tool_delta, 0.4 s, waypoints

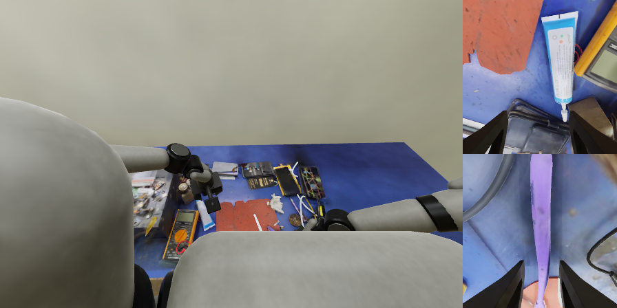R 211 643 145, -11 98 14, -71 2 -71, 30. L -91 541 299, -1 100 1, -94 -1 -35, 54. Base. Camera 659, 0 72 69, 100 1 0

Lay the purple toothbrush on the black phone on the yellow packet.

R499500502500500501500 L507500499500500505501 B500500500
